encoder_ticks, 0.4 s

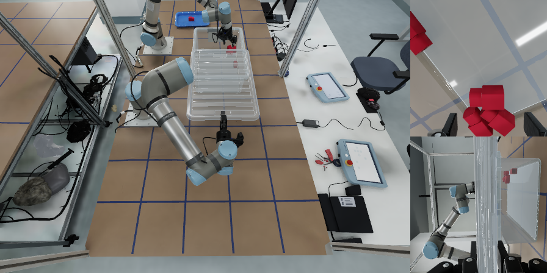R joints 37 -45 66 -21 -52 -90, 511 -562 231, 1 100 0, 0 0 -100, 23. L joints -96 -112 -105 -42 101 117, 611 231 100, 20 17 -97, -83 54 -8, 76. Camera 424 -1124 1007, -1 48 -87, 100 0 -1
2467,1539,2795,1810,1455,1021,23,961,777,855,1568,3195,3384,76

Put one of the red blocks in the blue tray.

2467,1539,2796,1809,1456,1021,0,965,758,852,1589,3195,3388,76
